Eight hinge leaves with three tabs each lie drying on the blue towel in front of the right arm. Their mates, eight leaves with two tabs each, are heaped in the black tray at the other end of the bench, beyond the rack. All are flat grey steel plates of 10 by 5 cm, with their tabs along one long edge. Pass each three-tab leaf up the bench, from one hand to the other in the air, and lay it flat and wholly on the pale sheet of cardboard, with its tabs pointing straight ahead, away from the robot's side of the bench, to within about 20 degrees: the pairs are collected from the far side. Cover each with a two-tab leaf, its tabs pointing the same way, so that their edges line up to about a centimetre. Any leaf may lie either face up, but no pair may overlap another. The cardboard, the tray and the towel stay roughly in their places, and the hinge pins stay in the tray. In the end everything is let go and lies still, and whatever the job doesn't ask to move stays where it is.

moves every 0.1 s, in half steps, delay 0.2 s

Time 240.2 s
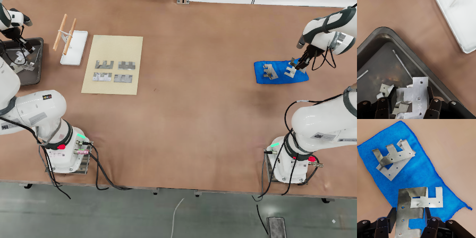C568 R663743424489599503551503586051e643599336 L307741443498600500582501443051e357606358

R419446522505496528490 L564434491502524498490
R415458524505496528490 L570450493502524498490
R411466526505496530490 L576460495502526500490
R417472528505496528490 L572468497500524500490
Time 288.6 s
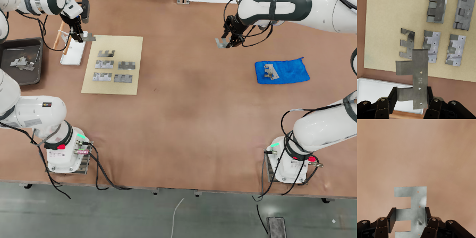C568 R557709429470595503531512406051e627598330 L383729449500600497510497401051e374600348

R401486520489516517490 L546582548500510498490
R395484521489516517490 L546586546500510496490
R389482519489516517490 L544590546502510496490
R399486519489514517490 L538578542502510496490
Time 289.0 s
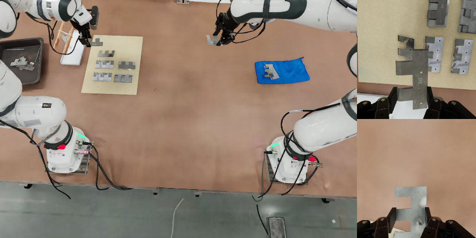C568 R546706430467594503523511403051e625599332 L389740451499600496504496400051e375604357

R395486519489514517490 L536578540502510496490
R391484519489516517490 L534578539502508498490
R403488520489514517490 L528566537502506498490
R395486521489514517490 L526568535
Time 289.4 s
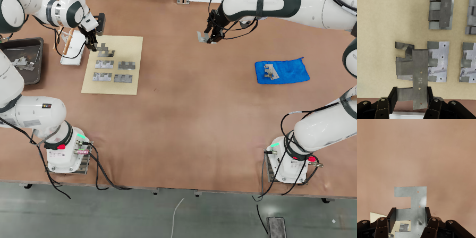C568 R535702429463593503515509402051e623600334 L392750452499600496499496400051e376607365

R393484521489516517490 L522570535
R411490520489512515490 L516556533
R411492520489512515490 L513552531
R417494522491510512490 L511546532
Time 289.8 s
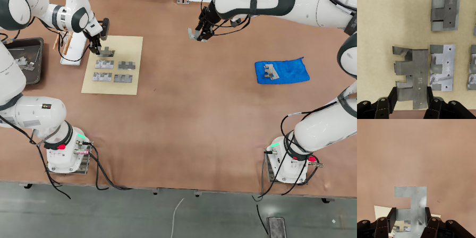C568 R524698429460592503508507401051e621601337 L394758453498600496498496400051e376611370

R425496521491510512490 L509538532
R429498521491508512490 L509534530
R435500521492508510490 L509530530
R441500521492506510490 L509528528
